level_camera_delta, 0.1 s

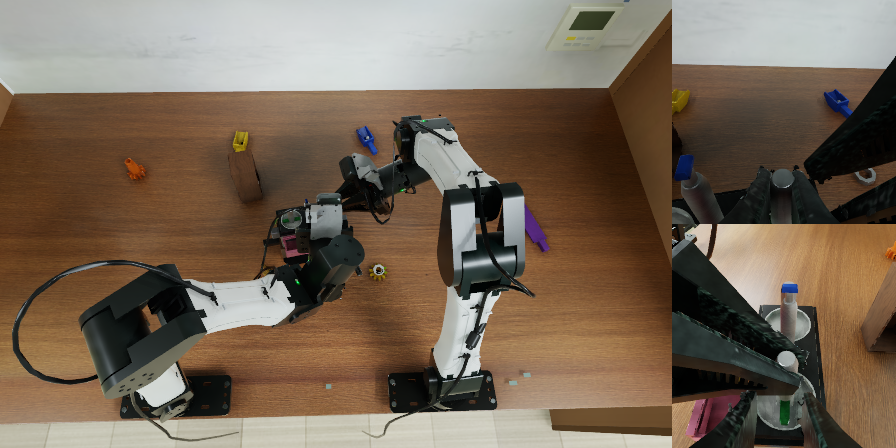R 15 713 383, -88 44 -20, -23 -1 97, 23. L -11 714 375, -2 24 97, 100 -1 2, 12. Camera 878, 1 90 43, 100 -2 0

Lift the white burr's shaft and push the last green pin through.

R514502506501502498501 L500503500500501500498
